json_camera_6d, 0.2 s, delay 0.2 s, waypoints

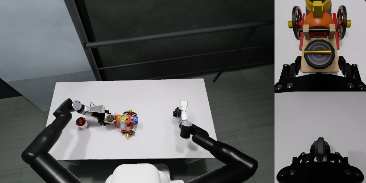R 293 141 1254, 7 -32 95, 100 7 -5, 20. L -199 186 1206, 70 38 60, -10 89 -45, 66. Camera 1277, 0 -46 -89
{"right": {"position": [0.293, 0.141, 1.254], "rotation": [0.054, -0.945, -0.323, 0.996, 0.073, -0.046], "gripper": 0.020}, "left": {"position": [-0.199, 0.186, 1.206], "rotation": [0.708, -0.251, -0.661, -0.101, 0.889, -0.446], "gripper": 0.066}}

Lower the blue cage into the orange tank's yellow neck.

{"right": {"position": [0.293, 0.139, 1.262], "rotation": [0.054, -0.945, -0.322, 0.996, 0.073, -0.046], "gripper": 0.019}, "left": {"position": [-0.200, 0.186, 1.206], "rotation": [0.708, -0.251, -0.661, -0.103, 0.888, -0.448], "gripper": 0.067}}
